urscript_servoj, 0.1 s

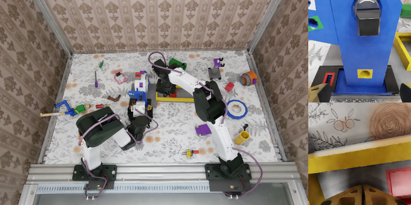R joints 34 135 113 -56 4 48, 423 -33 23, 19 5 -98, -25 -96 -9, 0. L joints -51 109 23 67 -47 -14, 317 94 56, 97 -6 -25, -6 -100 0, 69. Camera -158 1 948, 49 3 -87, 0 -100 -3
servoj([0.5920, 2.3643, 1.9668, -0.9819, 0.0643, 0.8424]) # right
rq_move(255) # right
servoj([-0.8947, 1.9070, 0.4072, 1.1663, -0.8214, -0.2481]) # left
rq_move(66) # left

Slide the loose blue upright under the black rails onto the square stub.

servoj([0.5888, 2.3610, 1.9999, -1.0319, 0.0522, 0.8356]) # right
servoj([-0.8813, 1.8624, 0.3909, 1.1281, -0.8096, -0.2372]) # left
rq_move(65) # left
